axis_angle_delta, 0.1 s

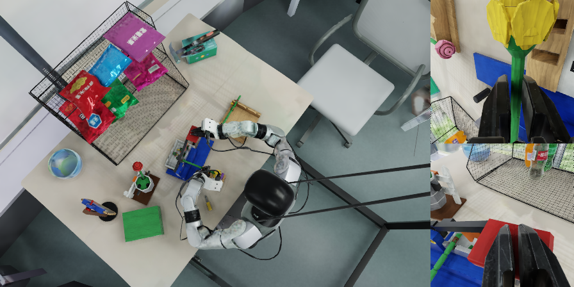R 394 -72 170, 78 54 -32, 56 -83 -2, 7. L 272 4 72, 16 -62 -77, -19 74 -64, 9. Camera 93 189 1331, 17 -23 -96, -80 -60 0

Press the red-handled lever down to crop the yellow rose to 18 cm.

right position: 0.2 -0.8 -3.1; rotation: -0.99 0.05 -0.11 1.0; gripper: 0.7
left position: 0.0 0.0 0.0; rotation: 0.20 0.25 0.95 0.1; gripper: 0.0
